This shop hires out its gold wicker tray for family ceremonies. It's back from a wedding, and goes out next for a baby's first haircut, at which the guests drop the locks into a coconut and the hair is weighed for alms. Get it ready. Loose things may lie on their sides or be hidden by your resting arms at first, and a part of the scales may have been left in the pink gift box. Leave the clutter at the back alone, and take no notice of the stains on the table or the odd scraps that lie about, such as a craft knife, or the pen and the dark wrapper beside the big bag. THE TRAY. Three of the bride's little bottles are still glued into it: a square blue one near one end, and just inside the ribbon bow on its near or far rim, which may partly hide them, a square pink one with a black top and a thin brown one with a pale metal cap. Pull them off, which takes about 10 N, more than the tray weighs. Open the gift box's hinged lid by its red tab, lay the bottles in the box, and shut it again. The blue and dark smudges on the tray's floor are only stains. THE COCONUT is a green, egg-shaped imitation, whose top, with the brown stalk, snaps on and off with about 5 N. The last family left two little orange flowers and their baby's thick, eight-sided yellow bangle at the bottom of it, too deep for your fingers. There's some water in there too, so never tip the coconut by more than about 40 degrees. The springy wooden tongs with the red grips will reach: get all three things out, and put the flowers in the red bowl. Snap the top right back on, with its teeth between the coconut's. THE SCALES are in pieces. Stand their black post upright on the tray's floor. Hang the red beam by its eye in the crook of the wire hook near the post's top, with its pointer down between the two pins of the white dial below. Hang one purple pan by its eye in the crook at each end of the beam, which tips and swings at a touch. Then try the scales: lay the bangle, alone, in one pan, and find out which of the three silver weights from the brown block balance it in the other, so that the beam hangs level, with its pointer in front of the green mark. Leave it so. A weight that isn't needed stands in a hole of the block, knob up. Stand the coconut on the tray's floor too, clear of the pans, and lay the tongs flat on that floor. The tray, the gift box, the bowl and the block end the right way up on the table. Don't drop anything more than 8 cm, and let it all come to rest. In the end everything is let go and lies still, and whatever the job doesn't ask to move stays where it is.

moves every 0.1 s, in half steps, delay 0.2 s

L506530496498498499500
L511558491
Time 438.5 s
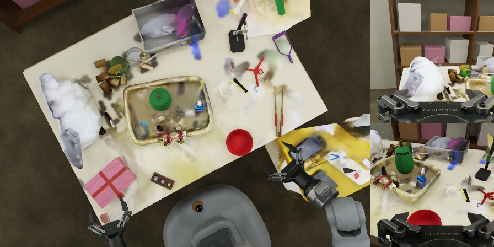C586 R567765250444558559573500569102e629727118 L426762209465525590593499536102e482740054

L515568488496496499500e491490490
L522562480494494500460e491486484
L537558477494494498460
L535552478494496498460
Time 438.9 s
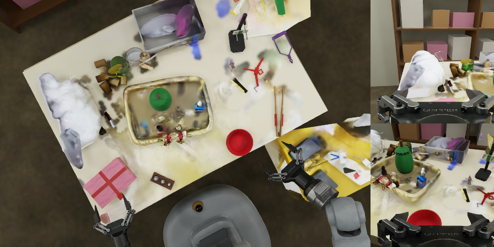C586 R567765250444558559573500569102e629727118 L428772207462526589592500539093e482739052

L536552476494494498460e503486486
L537554472494490498460e498486487
L540552476495494496460
L526556479497492497476
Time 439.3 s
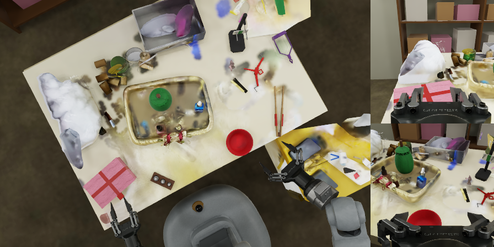C586 R567765250444558559573500569102e629727118 L435783202457529586590501544033e485737050

L513562481496490499489
L514564484495492496500e482506504
L508536490e460504499
L503528497498500499500
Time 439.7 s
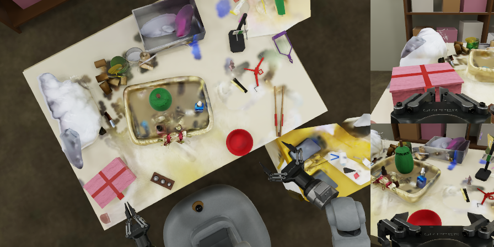C586 R567765250444558559573500569102e629727118 L439794198453532582587500550008e487737050

L496530499498498499500
L495532496
L499526497498496499500e477508507
L499522497e471506505
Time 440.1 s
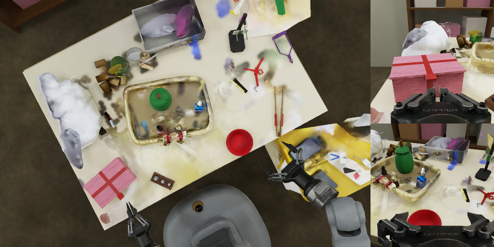C586 R567765250444558559573500569102e629727118 L439799198452533581586500551008e482738051

L500518500
L498518499499498497500
L498518499
L500516500e485504506
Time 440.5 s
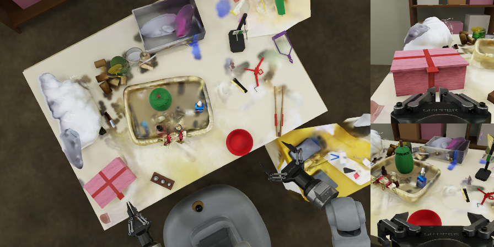C586 R567765250444558559573500569102e629727118 L438803197451534580585500552008e479739052

L501512498e480502504
L501506498
hold
hold
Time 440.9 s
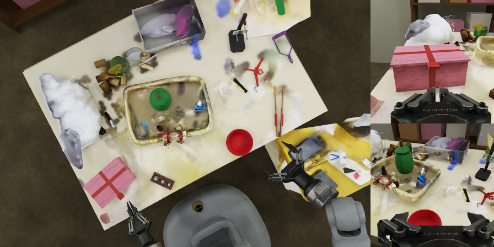C586 R567765250444558559573500569102e629727118 L438805197451534580585500553008e477740053

hold
L484498516
L468494533
L464480536
L471474528
L483452518
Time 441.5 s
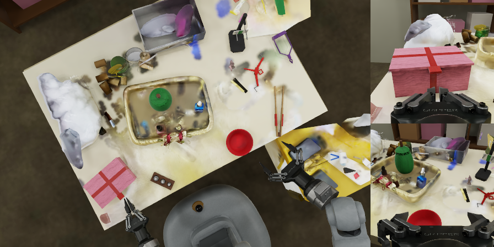C586 R567765250444558559573500569102e629727118 L433804202451534580585500553008e475742055

L491434508
L493426508
L489426513
L483428518
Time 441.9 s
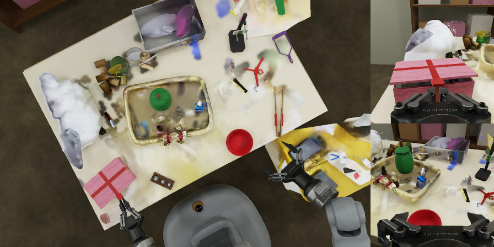C586 R567765250444558559573500569102e629727118 L431794204451535580585500552008e473742056

L480430521
L476436528
L473440531
L471450530
